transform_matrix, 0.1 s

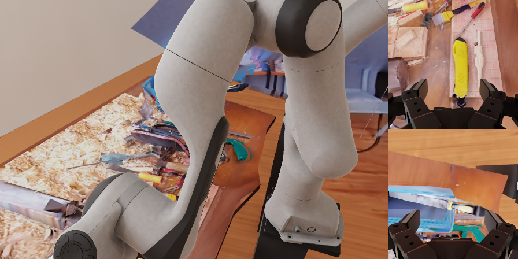R 326 -227 300, -2 0 -100, -100 0 2, 85. L 340 508 115, 7 -54 -84, -99 8 -13, 70. Camera 86 837 808, 25 -72 -65, -94 -33 0
right matrix: -0.001 -1.000 -0.021 0.326 -1.000 0.001 0.001 -0.227 -0.001 0.022 -1.000 0.300; gripper: 0.085
left matrix: -0.141 -0.988 0.068 0.340 -0.835 0.082 -0.544 0.508 0.532 -0.134 -0.836 0.115; gripper: 0.070

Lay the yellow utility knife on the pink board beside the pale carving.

left matrix: -0.118 -0.992 0.047 0.332 -0.829 0.073 -0.554 0.499 0.546 -0.104 -0.831 0.125
